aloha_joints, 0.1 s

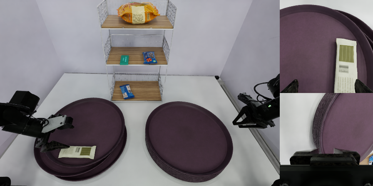R joints -15 85 59 -64 -30 -14, 258 -384 134, 13 48 -87, -1 87 49, 33. L joints -2 70 32 -35 44 79, 210 278 99, 17 -68 -71, -98 -11 -14, 77. Camera -84 5 589, 75 0 -66, 1 -100 1
[-0.029, 1.227, 0.550, -0.612, 0.762, 1.376, 0.81, -0.269, 1.477, 1.037, -1.122, -0.524, -0.243, 0.35]

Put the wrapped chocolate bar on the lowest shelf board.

[0.026, 1.320, 0.532, -0.757, 0.804, 1.582, 0.83, -0.273, 1.472, 1.085, -1.161, -0.565, -0.247, 0.36]
